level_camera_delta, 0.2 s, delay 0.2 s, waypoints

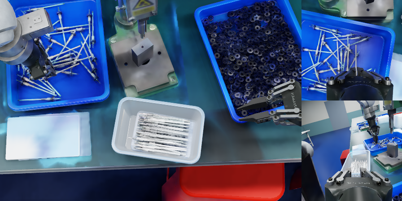R 184 865 249, -94 33 -12, -4 24 97, 22. L -224 981 380, 19 98 7, 33 0 -94, 6. Camera 1015, 0 95 30, 100 0 0

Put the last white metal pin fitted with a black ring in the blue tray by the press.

R499500499500500500499 L499501499500500500505
